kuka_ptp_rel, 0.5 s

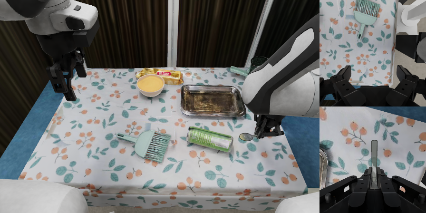R joints 2 -6 -7 -165 0 159 26, 354 -276 88, 0 1 -100, -97 -25 -1, 8. L joints 0 -40 -1 -154 -1 112 44, 323 246 305, -4 -1 -100, -100 -2 4, 85. Camera -72 14 657, 68 5 -73, 4 -100 -2

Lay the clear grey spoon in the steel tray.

R: PTP_REL {A1 2.77, A2 6.63, A3 1.78, A4 10.52, A5 1.24, A6 -4.03, A7 3.56}
R: GRIP(0.0)
